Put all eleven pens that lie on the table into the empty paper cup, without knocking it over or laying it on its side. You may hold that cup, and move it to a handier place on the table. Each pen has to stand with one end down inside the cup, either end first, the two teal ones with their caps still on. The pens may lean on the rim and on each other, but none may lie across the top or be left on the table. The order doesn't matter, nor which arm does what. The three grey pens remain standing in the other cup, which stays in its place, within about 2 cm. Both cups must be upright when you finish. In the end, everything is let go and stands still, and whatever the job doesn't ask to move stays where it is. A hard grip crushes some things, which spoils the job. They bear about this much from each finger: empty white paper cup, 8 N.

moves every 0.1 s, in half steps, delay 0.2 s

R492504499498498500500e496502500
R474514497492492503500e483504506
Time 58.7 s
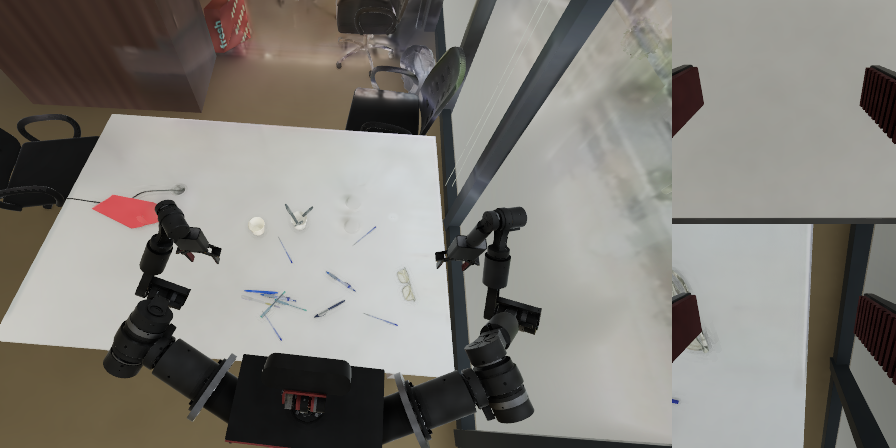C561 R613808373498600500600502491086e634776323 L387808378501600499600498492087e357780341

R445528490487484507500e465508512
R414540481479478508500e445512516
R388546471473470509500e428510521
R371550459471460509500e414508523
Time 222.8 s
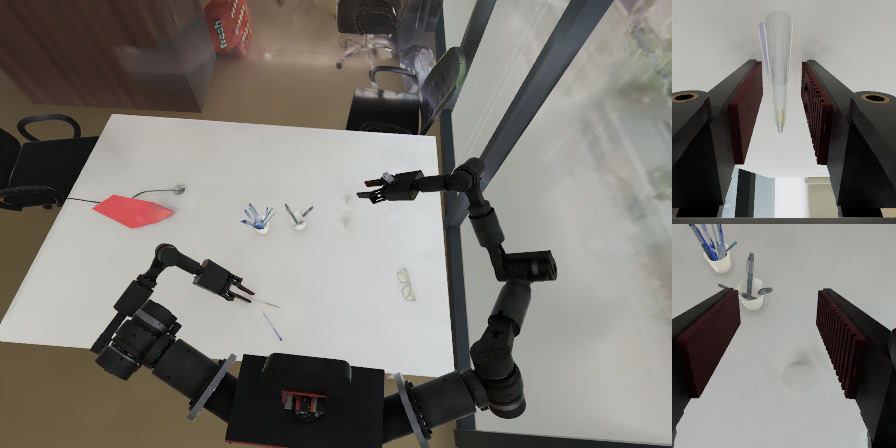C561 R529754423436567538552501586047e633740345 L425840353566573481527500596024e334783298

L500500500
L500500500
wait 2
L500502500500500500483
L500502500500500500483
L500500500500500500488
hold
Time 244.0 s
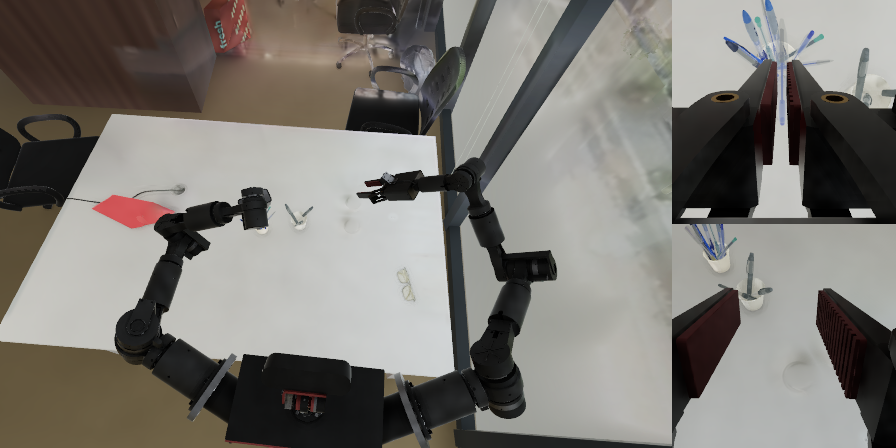C561 R529754423436567538552501586047e633740345 L434773420482588544588495547006e383735374

L495492509
hold
hold
hold
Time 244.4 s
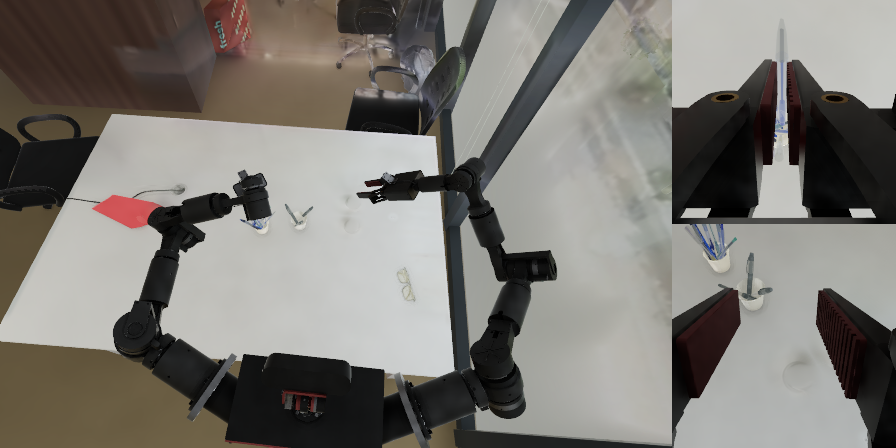C561 R529754423436567538552501586047e633740345 L428764430475582552586494550006e382728374

L502510500
L502522500
L504528500502500502500
L504530498
L504530498502502502500
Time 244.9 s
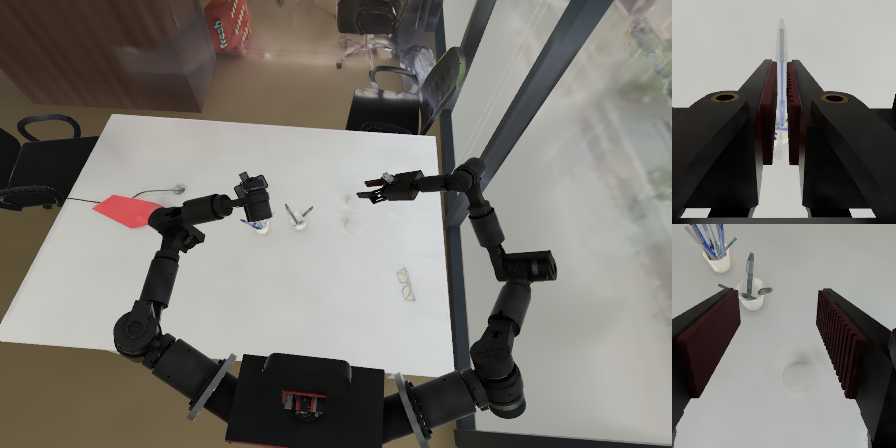C561 R529754423436567538552501586047e633740345 L428767430475582552587495550006e382729374

L502528500
L502528500
L500528500
L500528500
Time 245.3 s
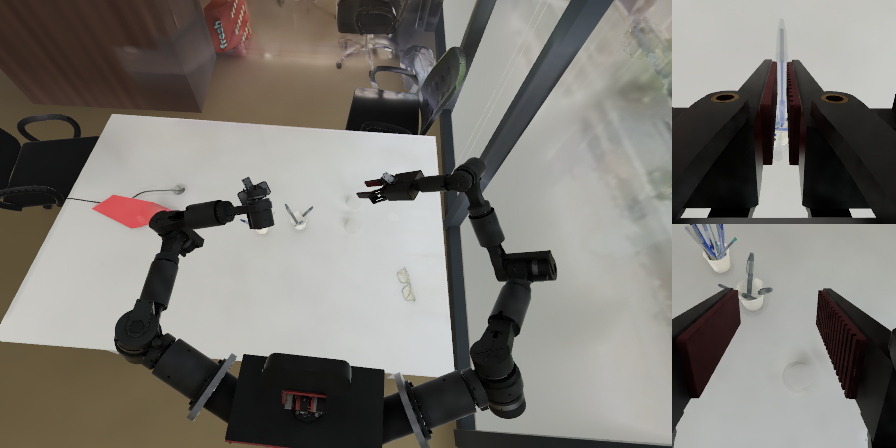C561 R529754423436567538552501586047e633740345 L429773430475581553587495549006e381732374

L500528498
L500530498
L498522500
L498520500
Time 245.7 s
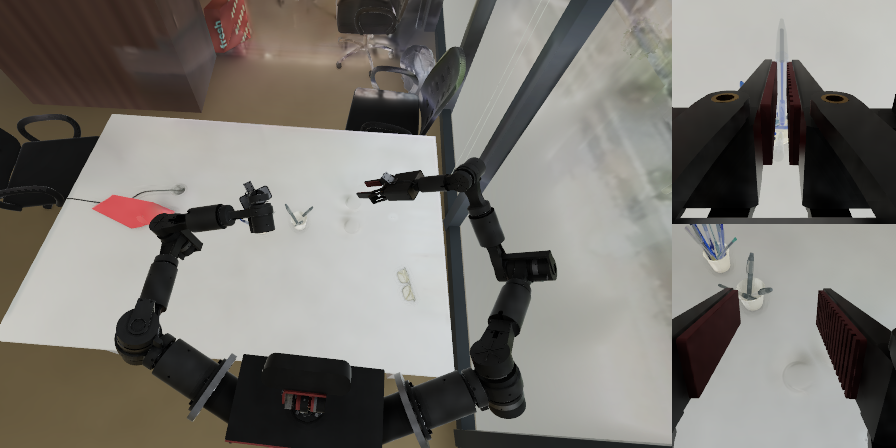C561 R529754423436567538552501586047e633740345 L429778430475581553587495549006e380735373

L500526500
L500530500
L500530500
L500530500
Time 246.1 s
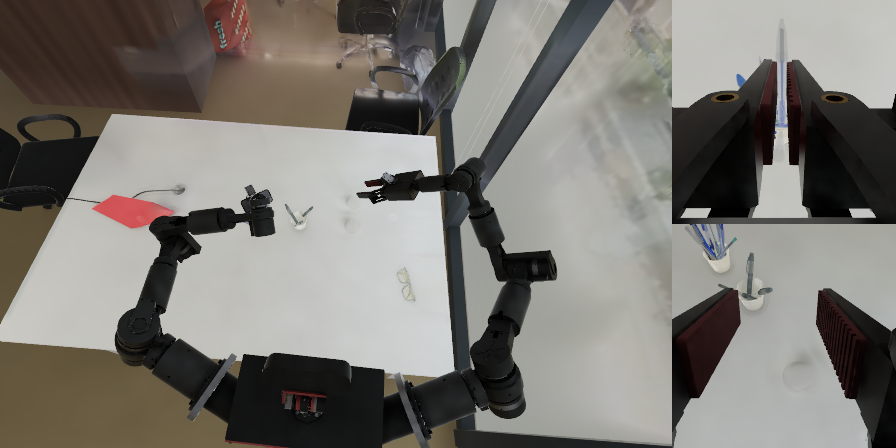C561 R529754423436567538552501586047e633740345 L429784430475581553587495549006e379738372

L500520500
L500520500
L500526500
L498530498
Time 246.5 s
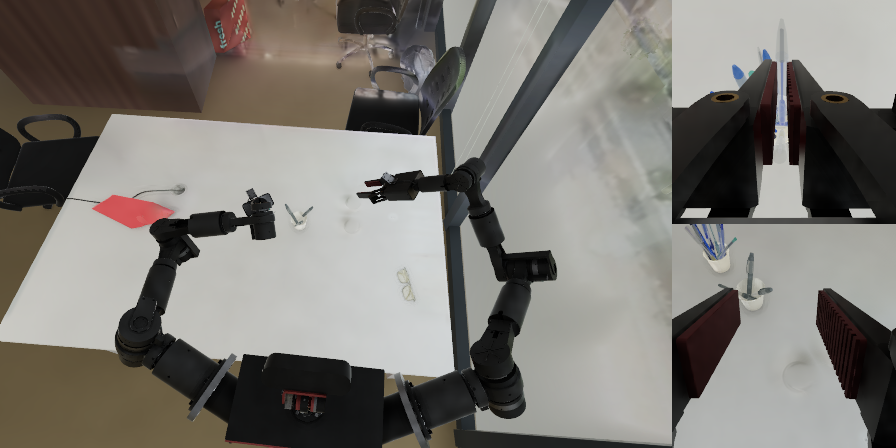C561 R529754423436567538552501586047e633740345 L429789430475581553587495549006e378740371

L498528498
L500528500
L500522500
L500520500
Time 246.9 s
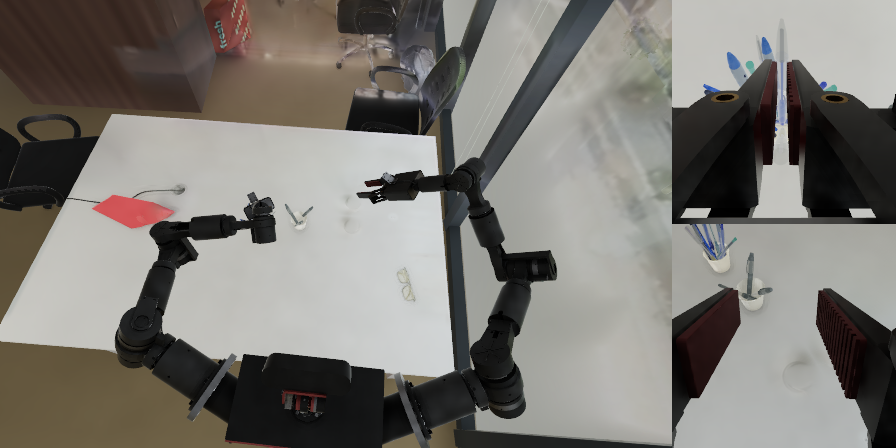C561 R529754423436567538552501586047e633740345 L429794430475581553587495549006e377743371

L500520500
L500518500
L500516500
L498514500
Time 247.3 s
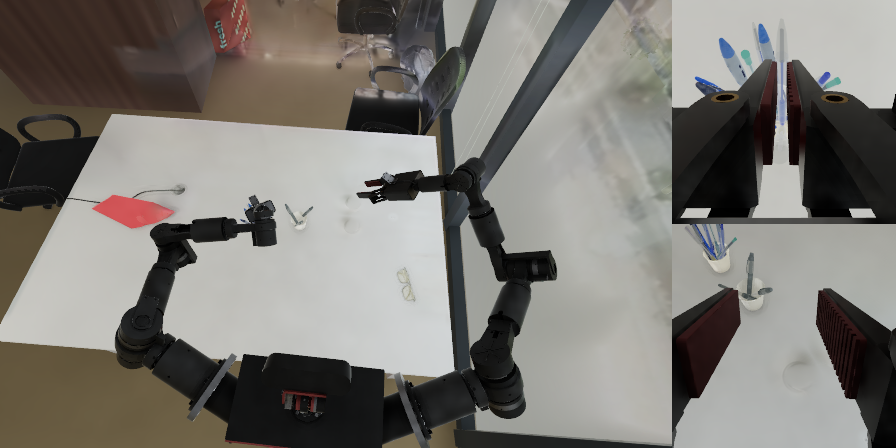C561 R529754423436567538552501586047e633740345 L429799430475581554587495549006e377745370

L498514500
L500514500
L500512500
L500510500
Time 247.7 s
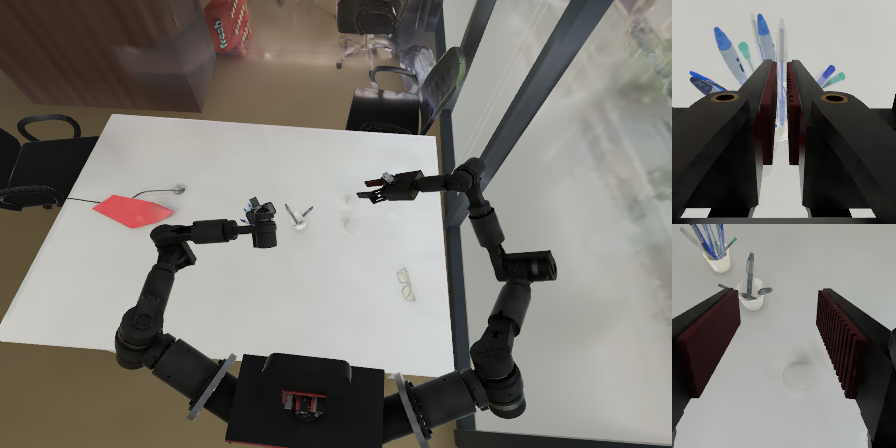C561 R529754423436567538552501586047e633740345 L429802430475581554587495549006e376746369

L500510500
L500508500
L500506500
L500506500
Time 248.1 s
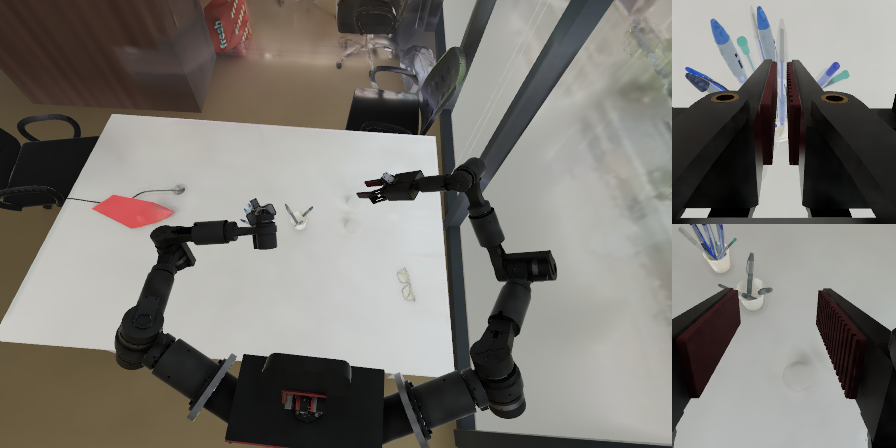C561 R529754423436567538552501586047e633740345 L429804430475581554587495549006e376747369

L500506500
L500506500
L500506500
L500506500
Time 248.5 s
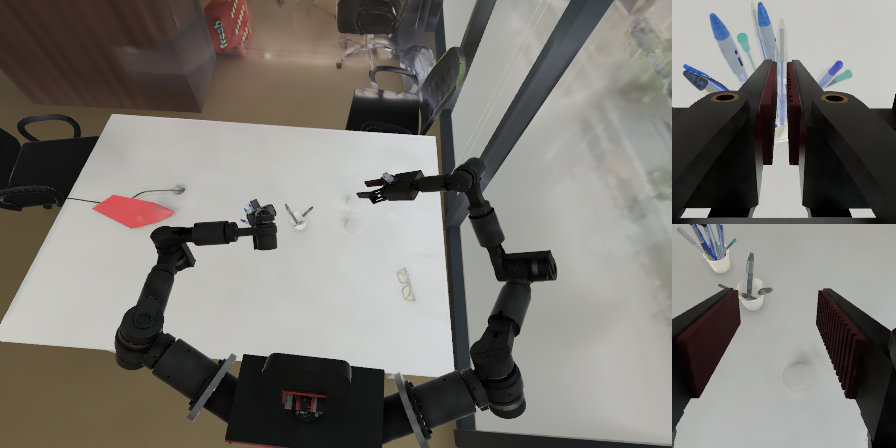C561 R529754423436567538552501586047e633740345 L429805430475581554587495549006e376747369

L500506500
L500504500
L500504500
L500506500
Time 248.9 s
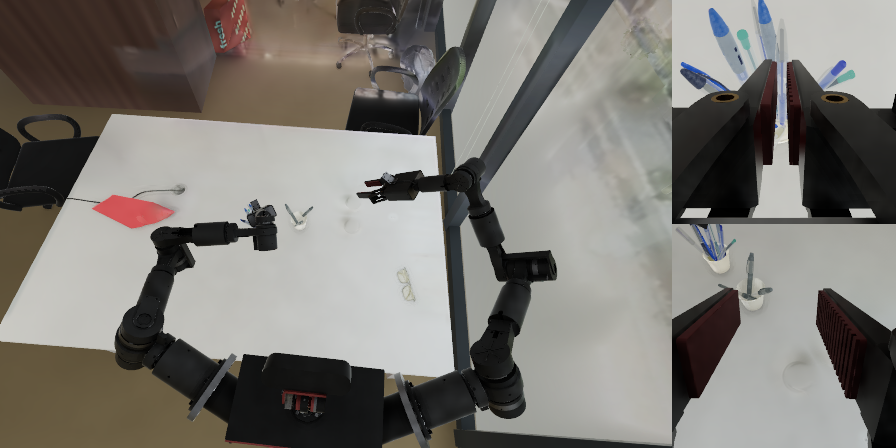C561 R529754423436567538552501586047e633740345 L429806430475581554587495549006e376748369

L500506500
L502504500
L502506500
L500506500
